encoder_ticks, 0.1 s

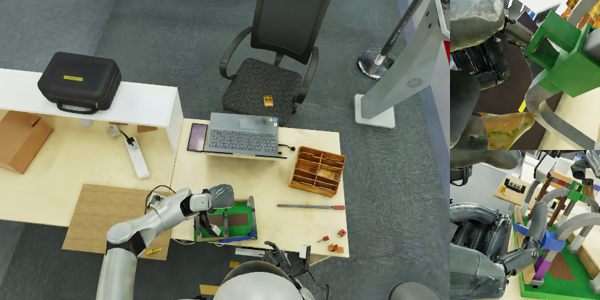R joints 9 -17 33 -103 -57 -7 -7, 270 -115 167, 45 76 47, 76 -4 -65, 35, tips 26 107 127, 18 148 136, 2 107 74, -19 110 78, -39 109 74. L joints -67 15 -77 -69 -73 -4 -25, 452 50 142, 51 2 -86, -23 97 -11, 24, tips 55 -113 114, 57 -144 129, 28 -105 68, 7 -114 72, -12 -119 68. Camera 74 43 1320, 46 1 -89, 5 -100 1
2149,1849,2427,877,1405,1965,1970,35,26,107,127,18,148,136,2,107,74,-19,110,78,-39,109,74,1283,2220,1169,1261,1217,1998,1765,24,55,-113,114,57,-144,129,28,-105,68,7,-114,72,-12,-119,68

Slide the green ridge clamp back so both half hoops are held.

2149,1849,2427,877,1405,1965,1970,40,26,107,127,18,148,136,2,107,74,-19,110,78,-39,109,74,1276,2251,1178,1167,1227,1932,1771,29,55,-114,113,57,-144,129,28,-105,68,7,-114,72,-12,-119,68
